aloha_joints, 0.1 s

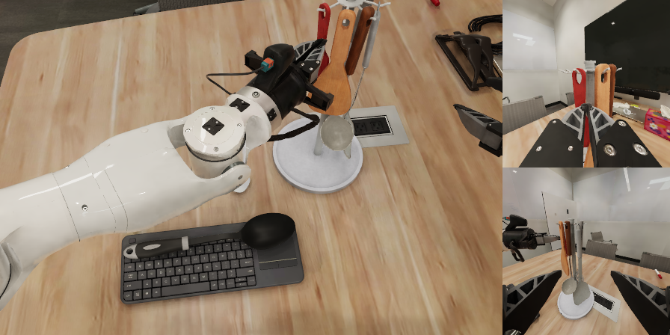R joints -52 18 32 -106 94 -15 29, 461 -369 345, 84 51 -17, 52 -85 0, 82. L joints 4 -69 9 -86 -84 -11 19, 589 -161 357, 68 -73 1, -73 -68 -2, 0. Camera 95 16 800, 54 -8 -84, -14 -99 0
[0.074, -1.197, 0.156, -1.498, -1.466, -0.192, 0.337, 0.00, -0.907, 0.320, 0.551, -1.843, 1.632, -0.262, 0.500, 1.00]

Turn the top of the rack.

[0.064, -1.180, 0.152, -1.533, -1.476, -0.178, 0.360, 0.00, -0.907, 0.320, 0.551, -1.843, 1.632, -0.262, 0.500, 1.00]
